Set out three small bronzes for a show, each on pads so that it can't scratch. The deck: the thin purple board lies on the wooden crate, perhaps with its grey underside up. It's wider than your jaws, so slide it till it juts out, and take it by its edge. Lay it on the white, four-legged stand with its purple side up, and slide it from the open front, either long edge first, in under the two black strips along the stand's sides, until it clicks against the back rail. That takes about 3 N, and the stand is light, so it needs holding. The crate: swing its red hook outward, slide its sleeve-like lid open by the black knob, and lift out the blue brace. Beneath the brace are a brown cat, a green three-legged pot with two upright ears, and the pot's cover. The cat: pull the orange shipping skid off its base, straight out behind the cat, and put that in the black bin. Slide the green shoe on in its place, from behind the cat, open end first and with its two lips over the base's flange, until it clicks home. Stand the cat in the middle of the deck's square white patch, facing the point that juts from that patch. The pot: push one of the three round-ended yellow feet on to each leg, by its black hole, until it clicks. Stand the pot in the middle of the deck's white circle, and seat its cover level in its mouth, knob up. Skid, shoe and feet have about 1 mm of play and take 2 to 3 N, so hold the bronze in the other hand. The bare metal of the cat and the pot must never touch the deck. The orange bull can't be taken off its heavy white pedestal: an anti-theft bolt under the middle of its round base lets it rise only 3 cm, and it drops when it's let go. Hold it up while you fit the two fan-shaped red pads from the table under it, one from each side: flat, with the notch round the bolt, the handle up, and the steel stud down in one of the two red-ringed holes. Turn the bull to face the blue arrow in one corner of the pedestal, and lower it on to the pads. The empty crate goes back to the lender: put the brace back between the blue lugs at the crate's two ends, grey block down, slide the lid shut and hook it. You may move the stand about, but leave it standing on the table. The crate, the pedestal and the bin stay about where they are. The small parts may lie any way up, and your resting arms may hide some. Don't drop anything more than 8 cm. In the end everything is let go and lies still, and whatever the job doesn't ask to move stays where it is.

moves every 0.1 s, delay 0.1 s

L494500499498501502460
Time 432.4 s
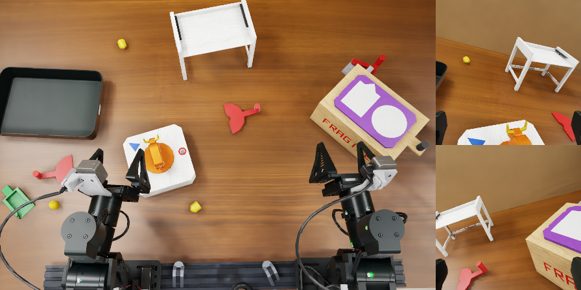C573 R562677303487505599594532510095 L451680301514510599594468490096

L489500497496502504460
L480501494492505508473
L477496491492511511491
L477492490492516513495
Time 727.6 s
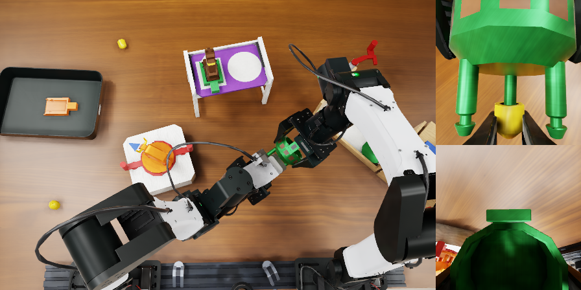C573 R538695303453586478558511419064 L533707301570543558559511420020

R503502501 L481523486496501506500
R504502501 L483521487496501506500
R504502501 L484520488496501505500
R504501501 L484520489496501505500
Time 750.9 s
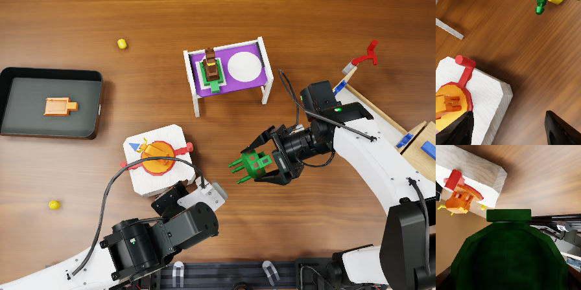C573 R516689294419556480545535418064 L487693281524575562564536432056

R478480491497501517490 L469493495492503503500
R476479488496501518490 L463492495491503504500
R481480488494500515490 L476492497494505501500
R483479492494501515490 L477494496494506502500
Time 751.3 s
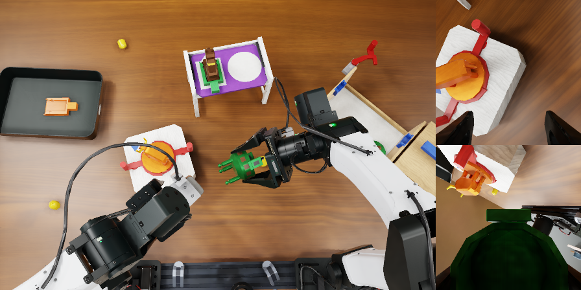C573 R510686293412545483538543418064 L475691280519582554566531431056

R482478497497502515490 L471497495493506503500
R481475497497502516490 L464498495492506504500
R486479493493501512490 L476496497495508502500
R493487491490500507490 L478498497495511502500
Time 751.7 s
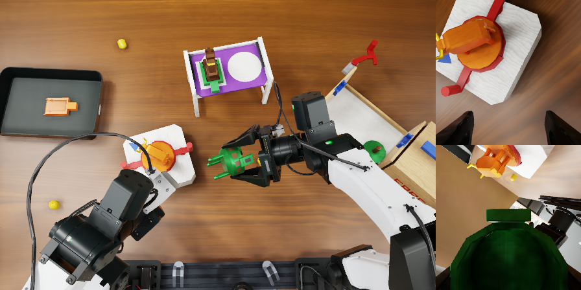C573 R505681295406532489528554420064 L463690279514588546568525431056

R496492492491499504490 L473501497492510503500
R497492494495498503490 L466504497490510505500
R497492495498497503490 L477503498493512503500
R497492495500497503490 L476503499495513503500
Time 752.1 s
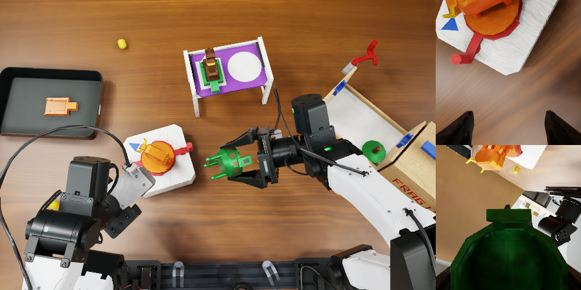C573 R504681294405528488525548416064 L451691278511593535569518430056

R497492496500497503490 L471502499495511503500
R498493497500498502490 L464502500494510503500
R499494498 L473501500496511503500
R499496500 L473501501497511504500
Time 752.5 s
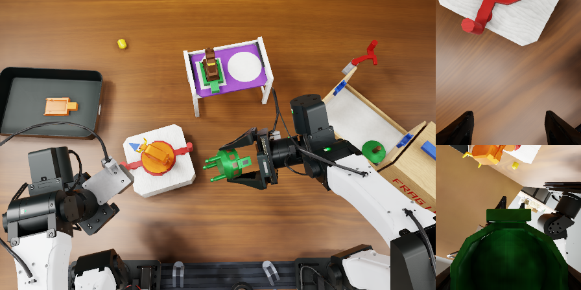C573 R504680293405527486525547416064 L440693277509596525568513428056

R499497501 L468502500496509505500
R499498501 L461503500494507506500
L468504499495507506500
R500499502 L465504498495507507500
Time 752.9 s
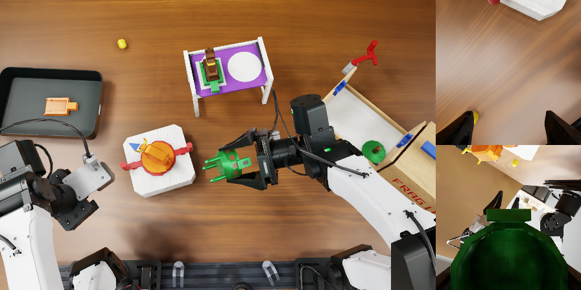C573 R503679292405526486526548416064 L430694278508598518566508425056

R500499502 L459504498494506508500
R500499502 L453505499492505508500
R500499502 L462505498493506507500
R500499502 L462506497493506507500
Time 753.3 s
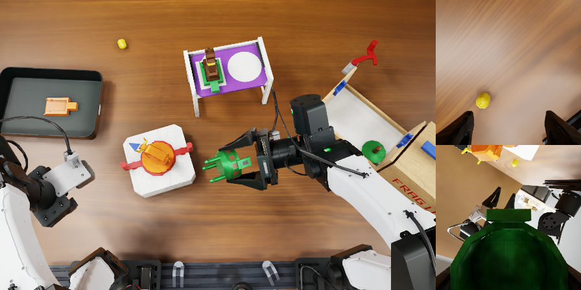C573 R503679292405526486526548416064 L418696278505599510565504424056

R500499502 L460507497493505506500
L458508497492504506500
L467510498494504505500
L474512499495504504500
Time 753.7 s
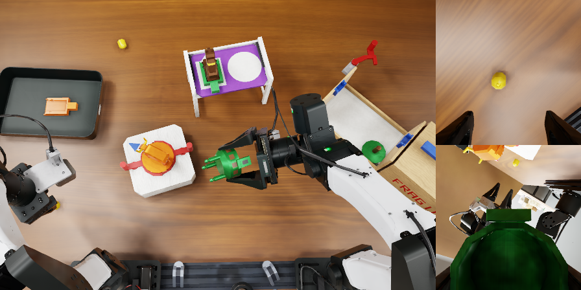C573 R503679292404526486526548416064 L406699278503600503564501423056

L484509498497504503500
L492510495497503502500
L497510493498503502500
L501513491497502501500
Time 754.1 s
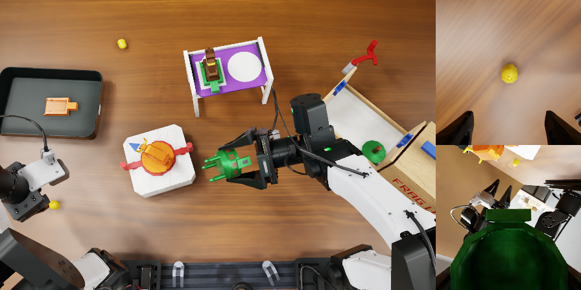C573 R503679292405526486526548416064 L402701279501600502563501422056

L504516488496502499500
L506516487495502498500
L504513489496502499500
L502513491497502500500
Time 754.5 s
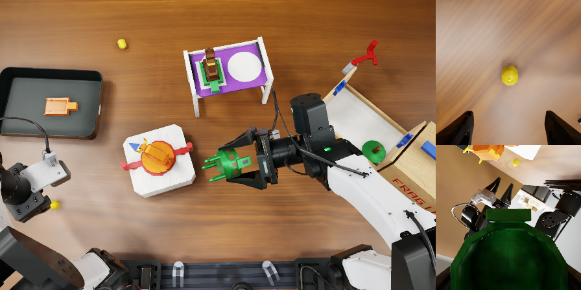C573 R503679292405526486526548416064 L402704279501600501562500422056

L499513494498502501500
L498513494498502501500
L500511493497502501500
L502510491497502500500
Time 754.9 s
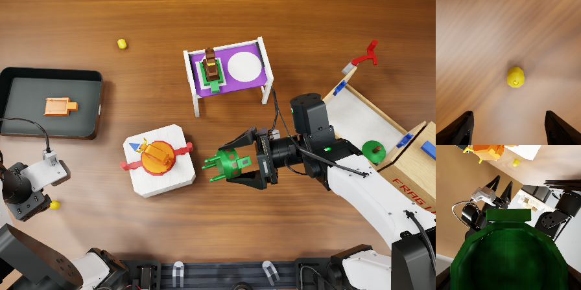C573 R503679292405526486526548416064 L401705280499600503562503422056

L503509490497502500500
L503509490497502499500
L503508490497502500500
L503508491497502500500
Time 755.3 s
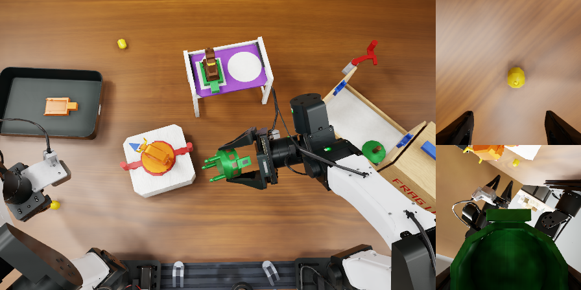C573 R503679292405526486526548416064 L401706279499600502562502422056

L502505493
L500502496
L499501498
L500500499
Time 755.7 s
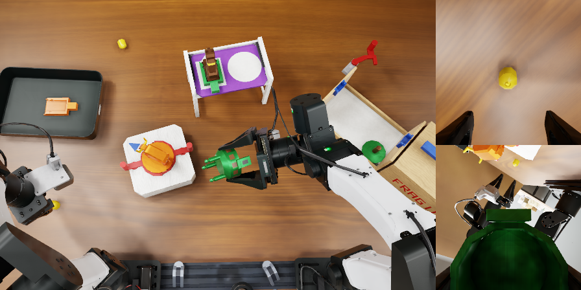C573 R503679292405526486526548416064 L402707278499600500561500421056

hold
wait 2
L503504500500499499500
L506510501500498497500
L506517503501497497500
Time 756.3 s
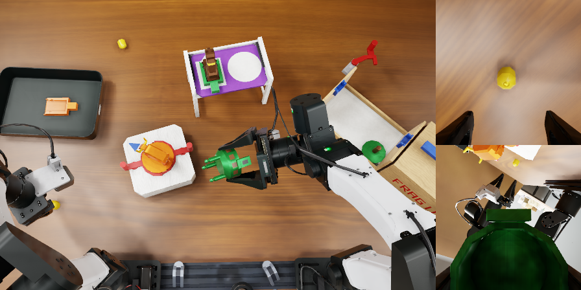C573 R503679292405526486526548416064 L402708277499600500561500420056

L506522504501497497500
L508526504500497496500
L508527504500496496500
L508524503500497496500
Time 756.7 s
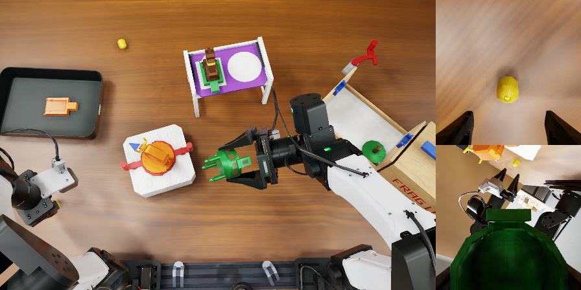C573 R503679292405526486526548416064 L402715278498600501562501421056

L508521502500497496500
L507517503500498496500
L507516503500498496500
L507513503501499496500
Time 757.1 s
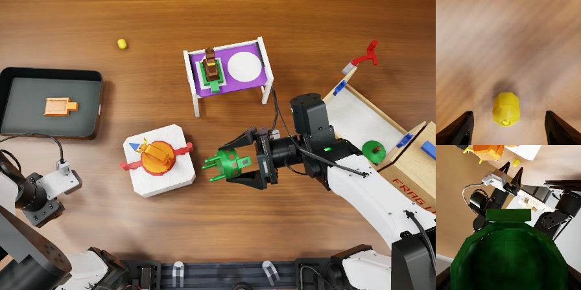C573 R503679292405526486526548416064 L402721278499600500563501423056

L507510502501499496500
L504505504501499498500
L500502505
L500501505
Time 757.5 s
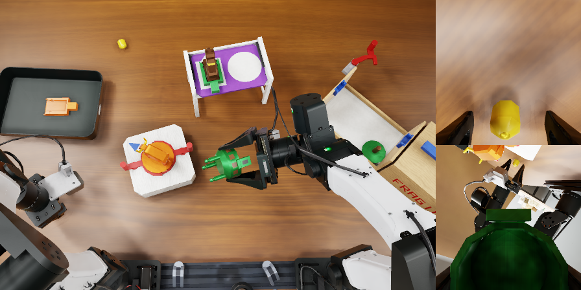C573 R503679292405526486526548416064 L402723278499600500563501423056

L501501505
L501501505
L501500506
L501500506501500499460
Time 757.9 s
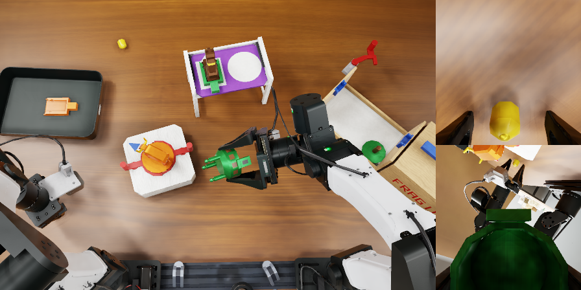C573 R503679292405526486526548416064 L402723277499600500563501423056

L501500506501500499460
L500500505501500499475
L500499505501499499490
L500499504501500499490
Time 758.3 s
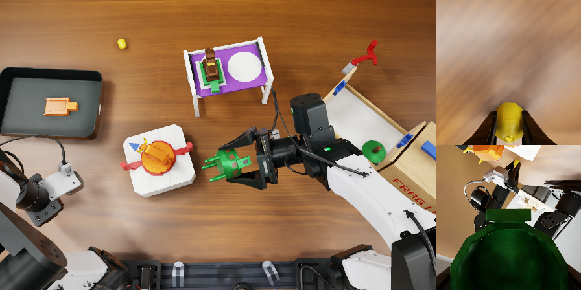C573 R503679292405526486526548416064 L402723278499600500563500423020

L501500503501500499491
L498489505502500501490
L496479507503500502490
L496479506503500502490
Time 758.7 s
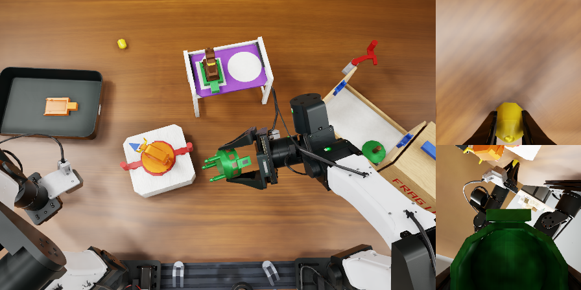C573 R503679292405526486526548416064 L402722279500600501564500423020

L498483503502500502490
L502488498500501501490
L502490497
L500491500
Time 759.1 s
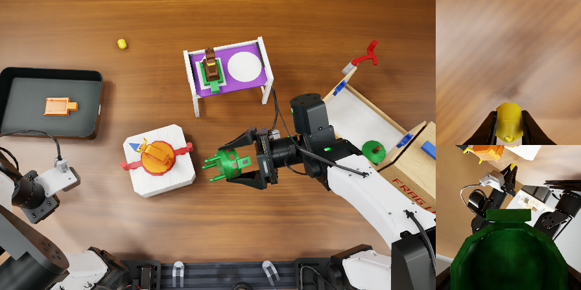C573 R503679292405526486526548416064 L402719279502600500564499423020

L498492501
L498493501
L498493501
L498493501
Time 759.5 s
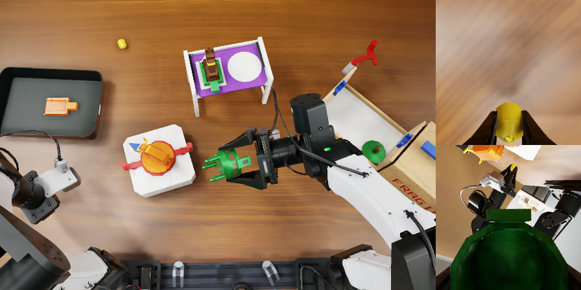C573 R503679293405526486526548416064 L402719278502600500564499423020

L499494501
L499496501
L499498500
hold
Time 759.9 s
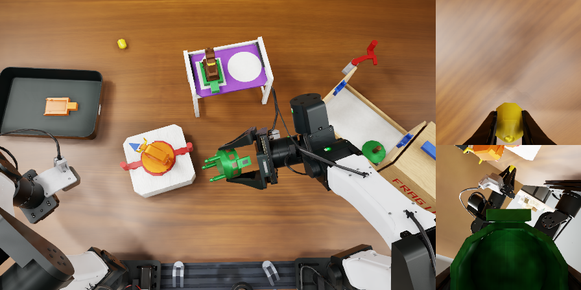C573 R503679293405526486526548416064 L402717279500600502564501423020

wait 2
R499502496501502501490 L505498500500501498490
R499503491501504501490 L511495502502503496490
R500506489498503500490 L521489504505503491490
R501507487494502498490 L531484506509504487490
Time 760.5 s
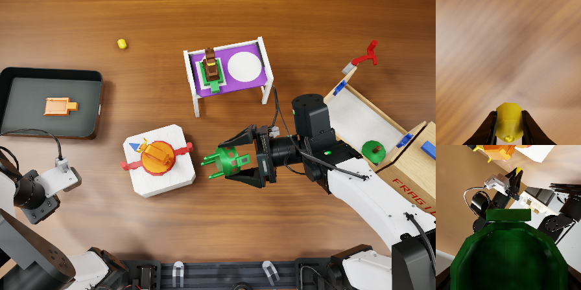C573 R503678293404525489523553418064 L404716278502600501563499422020

R501505492496501499490 L539485506510504483490
R501504492 L544487505511504481490
R501504492 L543491503509504481490
R501504492 L545489504510504480490
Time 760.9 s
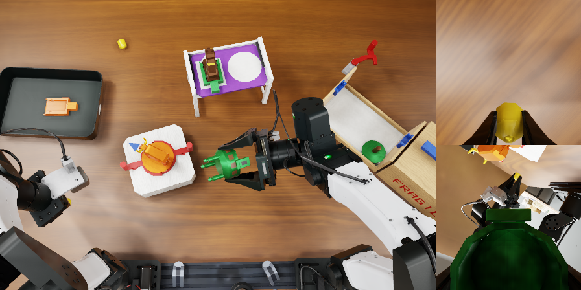C573 R503679292404525489522550416064 L415710278516598507560496420020

R501503494 L549488503511504478490
R501501497 L543489503510503480490
L544488504510504480490
L547486505511504479490
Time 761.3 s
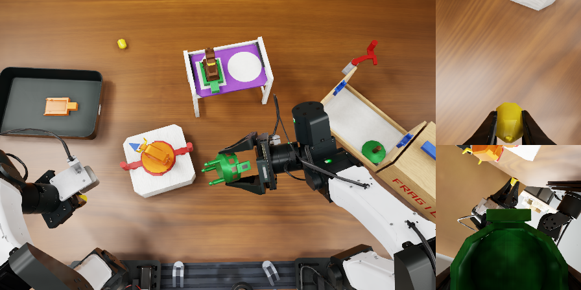C573 R503679291404525489522549416064 L426705279532593515557493418020

L542487504510503481490
L543485504510503480490
L545484504510503478490
L541487503509503480490
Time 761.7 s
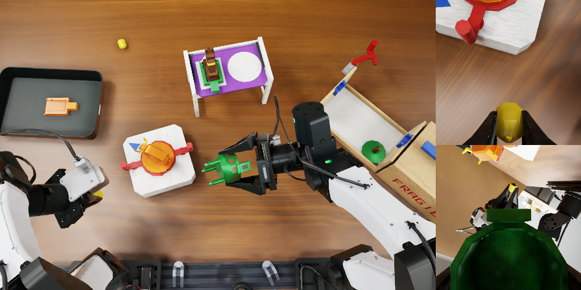C573 R503680291404525489522549416064 L437699280547586521553492415020

L541485504509501479490
L545482503509501478490
L540484503507500479490
L541482504508500478490
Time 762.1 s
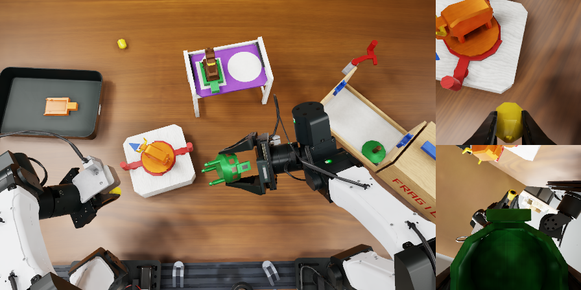C573 R503680291404525489522549416064 L448694281560575527548493412020

L543481505509500477490
L537483504507500479490
L538481504507500478490
L540480504507500477490
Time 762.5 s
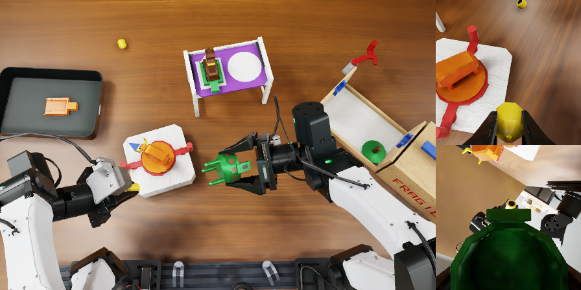C573 R503680291404525489522549416064 L459688282572563531543495410020

L536482502505500478490
L538480500502500476490
L540479501502501474490
L536482497498501476490
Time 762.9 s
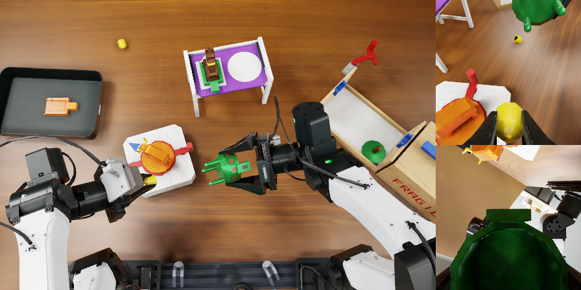C573 R503680291404525489522549416064 L469682285580547537539505408020

L535486495492500476490
L532491497491499479490
L530495494487499480490
L518504492481498484490
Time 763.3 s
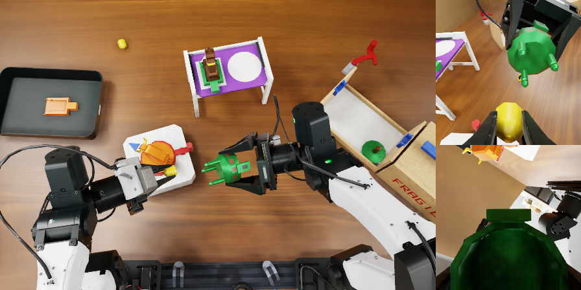C573 R503680291404525489522549416064 L480674288587528540537516408020

L513508495480499488490
L511508499486499492490
L511506501490499494490
L509509501490499496490
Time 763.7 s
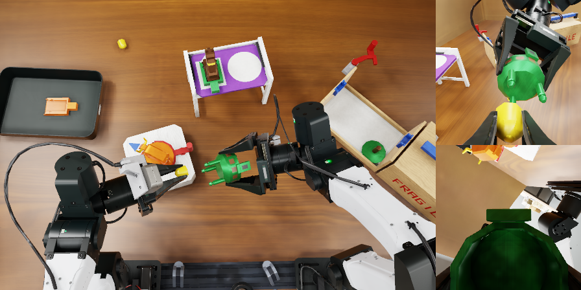C573 R503680291404525489522549416064 L485671287591520537537506407020

L507510502491498497490
L506510502493498497490
L506511503493498498490
L506511503493499498490
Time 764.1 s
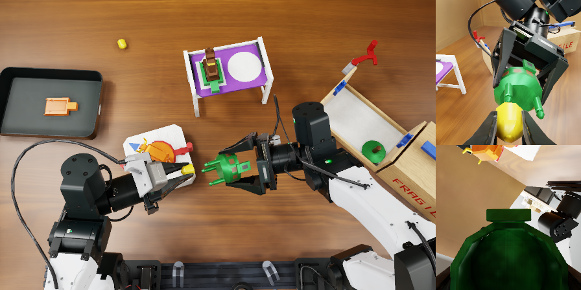C573 R503680291404525489522549416064 L488669287591517537537504407020

L504512503494499499490
L501515502493498499490
L500516501494498500490
L499515501494499500490
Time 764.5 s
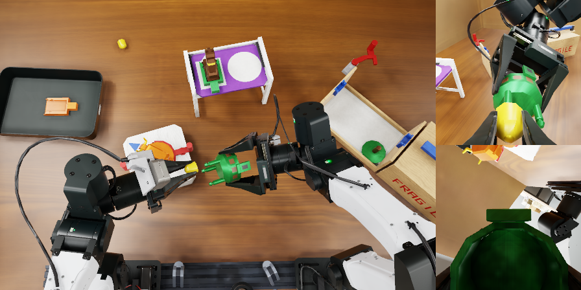C573 R503680291404525489522549416064 L490668288592516537537503407020

L499514501495499500490
L499513501495499500490
L499511500496499500490
L499506501
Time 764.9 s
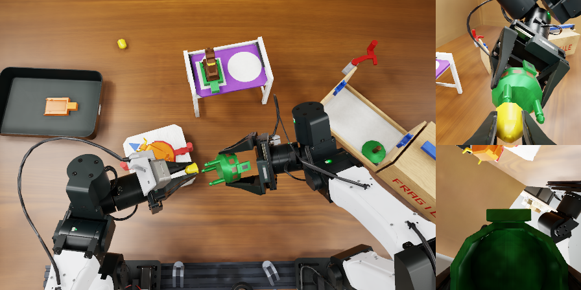C573 R503680291404525489522549416064 L490670288592517536537500407020

L499503501
L499502501
hold
hold
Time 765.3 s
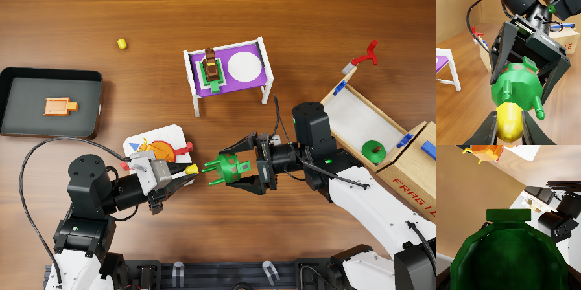C573 R503680291404525489522549416064 L490672288591518536537498407020

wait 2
L503502501500500500506
L505503503
L504504503
L505504502498501499500
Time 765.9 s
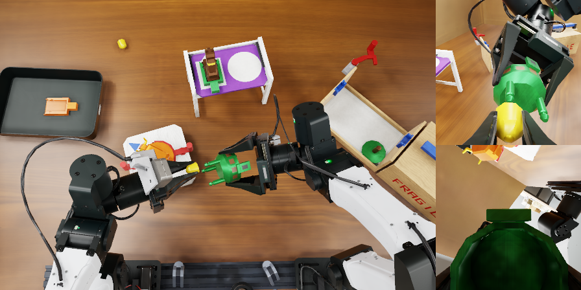C573 R503680291404525489522549416064 L490672289591517537538499407020

L506503503
L507503503
L505502501499501499500
L503500499
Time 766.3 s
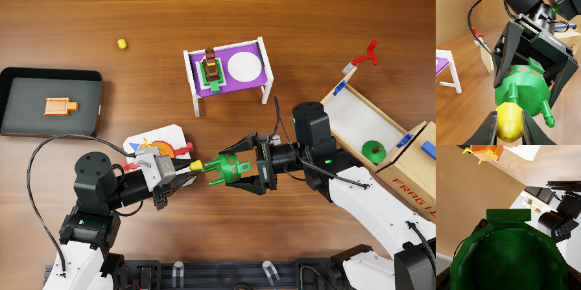C573 R503680291404525489522549416064 L492673290592516536537499407020

L502499498
L501499498
L501499498
L501499498
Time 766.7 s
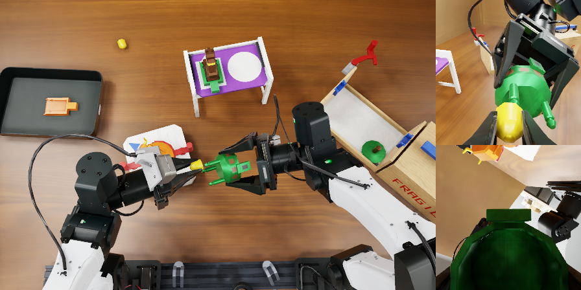C573 R503680291404525489522549416064 L492673290592516536537498407020

L501499498
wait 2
L501500499
L502499499
L502499498501500499500
L501498499
hold
L500498501
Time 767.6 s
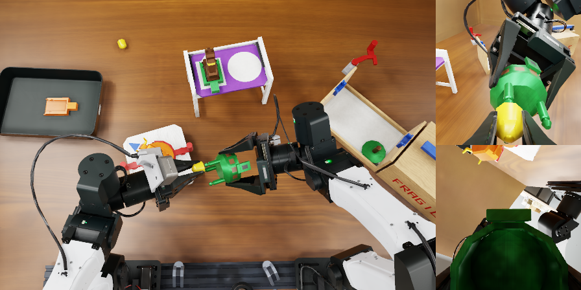C573 R503680291404525489522549416064 L493673289592516535536496407020

L500498501
L500498501
hold
hold
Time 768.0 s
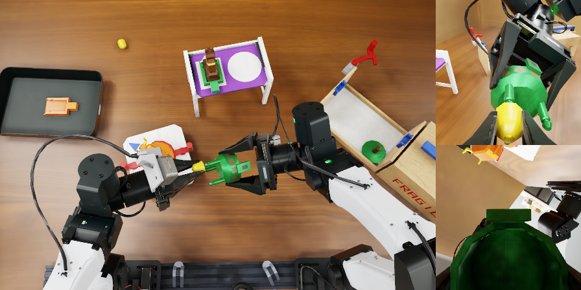C573 R503680291404525489522549416064 L493673290592516536537497407020

hold
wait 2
L502500501
L504501502
L506502503
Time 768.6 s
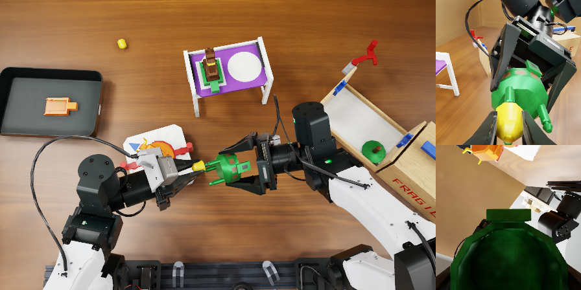C573 R503680291404525489522549416064 L493672290592515536537499407020

L506503504
L505503503
R498499497 L504502501
R497497494500497501490 L504501499
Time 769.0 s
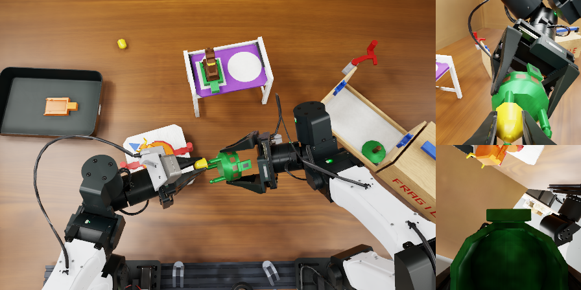C573 R504680292404526491521549415064 L494672291591515538538500408020

R496495491500496503490 L505501498
R495493490500494503490 L506501498499503500500
R495493487500493504490 L507501497499504500500
R494491486500492505490 L508502497499504500500
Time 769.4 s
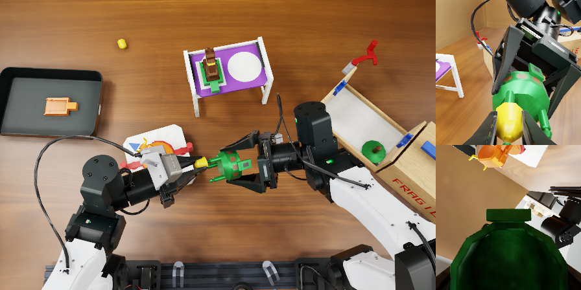C573 R504680292404527493521550416064 L494673291591515539539500408020

R492489484500491506490 L509501496499504500500
R491488482500490506490 L509501496499504500500
R490487479500488507490 L510501494498505500500
R490486478500488507490 L510501493498506499500
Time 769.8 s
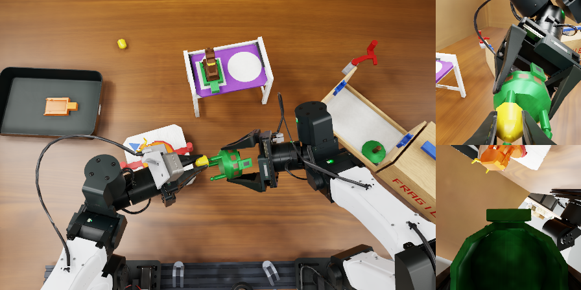C573 R504680293404528494520550416064 L494673292590515540541500409020

R490486478499487507490 L510500493498507499500
R492488479499489506490 L509501492498507499500
R493489481499490506490 L508500492499506499500
R494490484499491505490 L507499492499506499500
